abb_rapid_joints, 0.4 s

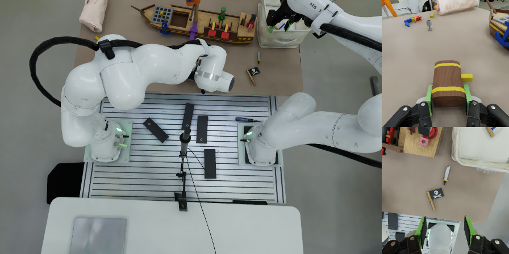R joints 50 -38 -35 -131 -21 96 16, 387 -380 253, 0 0 -100, 18 -98 0, 62. L joints -78 32 10 -109 42 88 -148, 334 72 22, 46 81 -35, 87 -50 -1, 47. Camera -240 -26 1003, 25 0 -97, 3 -100 1
T_ROB_R: MoveAbsJ [49.7,-37.6,-34.8,-130.6,-20.9,96.0,15.8], vmax, fine, tool0;
T_ROB_R: g_MoveTo 62.3;
T_ROB_L: MoveAbsJ [-77.8,31.7,9.5,-109.5,42.2,87.6,-148.1], vmax, fine, tool0;
T_ROB_L: g_MoveTo 46.9;

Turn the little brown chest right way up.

T_ROB_R: g_MoveTo 62.5;
T_ROB_L: MoveAbsJ [-77.8,32.7,9.5,-109.1,42.2,88.1,-148.6], vmax, fine, tool0;
T_ROB_L: g_MoveTo 6.8;
